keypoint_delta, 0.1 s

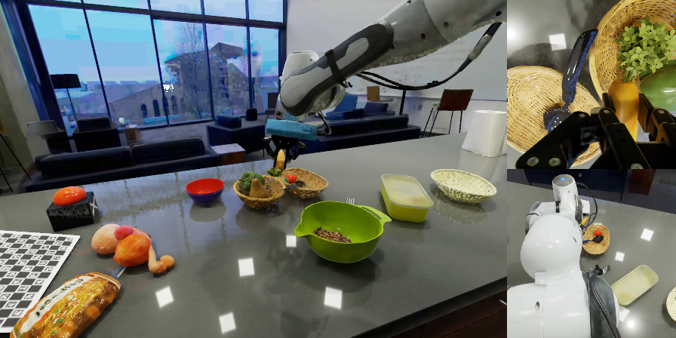R 79 272 769, -13 97 20, -98 -16 14, 28. Camera 416, -1 35 94, 100 4 0

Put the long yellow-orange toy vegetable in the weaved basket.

R501495497469496506524504498
